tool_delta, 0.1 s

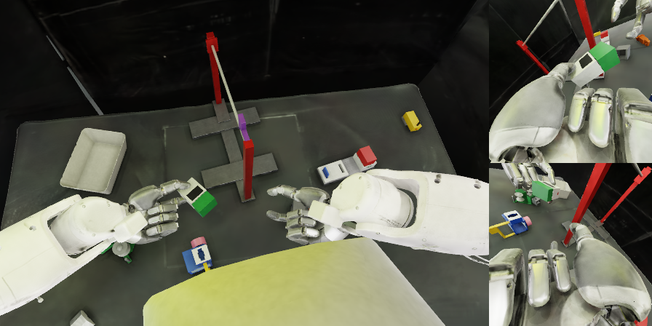R 57 647 202, -93 20 30, 0 -84 54, 46, tips -54 -68 201, -50 -123 200, -27 -77 97, -7 -79 92, 11 -86 82. L -119 651 235, 90 -5 43, 16 96 -23, 25, tips -47 77 195, -48 112 195, -27 78 98, -5 80 94, 13 86 84. Camera 800, 0 91 42, 100 0 0

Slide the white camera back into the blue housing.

R522508553505519475502t500500500i500501500r500500500 L500500500500500500475t500499500i500499500r500500500
